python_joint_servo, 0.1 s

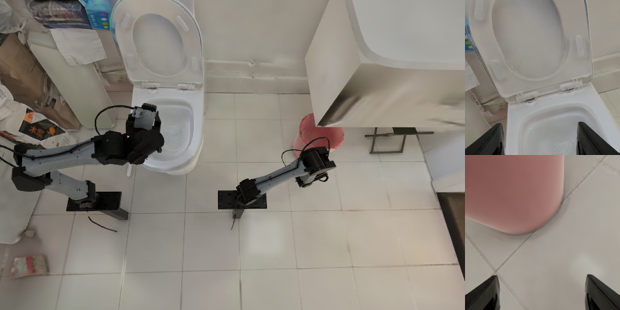R joints -70 158 63 41 -25 -13, 215 -698 162, 57 -36 -73, -69 -70 -20, 62. L joints -78 83 84 -47 -69 -31, 218 26 726, 97 -5 -26, -11 -97 -23, 52. Camera -256 -205 1505, 38 -6 -92, -2 -100 5
right.servo_j([-1.221, 2.759, 1.104, 0.716, -0.431, -0.223])
right.gripper.move(0.062)
left.servo_j([-1.369, 1.447, 1.459, -0.828, -1.211, -0.535])
left.gripper.move(0.052)

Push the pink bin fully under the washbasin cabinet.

right.servo_j([-1.154, 2.983, 1.191, 1.181, -0.515, -0.295])
right.gripper.move(0.067)
